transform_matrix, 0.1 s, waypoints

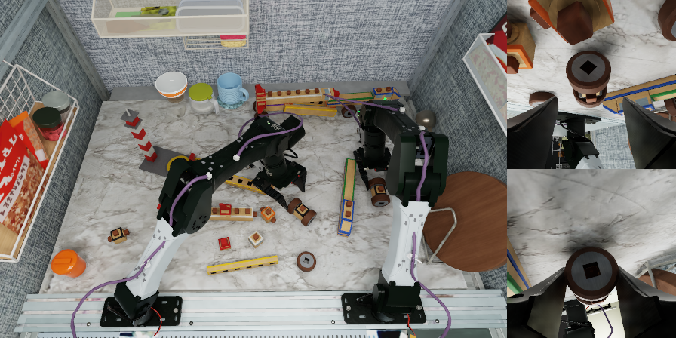R 350 -360 28, -24 -22 -94, 1 -97 23, 52. L 289 -92 72, -13 -22 -97, 71 -70 7, 69. Camera -117 3 859, 54 1 -84, -1 -100 -2
right matrix: 0.970 0.009 -0.243 0.350 -0.047 -0.973 -0.224 -0.360 -0.238 0.229 -0.944 0.028; gripper: 0.052
left matrix: 0.692 0.710 -0.127 0.289 0.678 -0.701 -0.220 -0.092 -0.246 0.066 -0.967 0.072; gripper: 0.069

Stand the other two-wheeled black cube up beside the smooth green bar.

right matrix: 0.970 0.009 -0.243 0.348 -0.047 -0.973 -0.224 -0.360 -0.238 0.229 -0.944 0.026; gripper: 0.064
left matrix: 0.689 0.714 -0.124 0.289 0.683 -0.697 -0.217 -0.092 -0.242 0.065 -0.968 0.072; gripper: 0.070
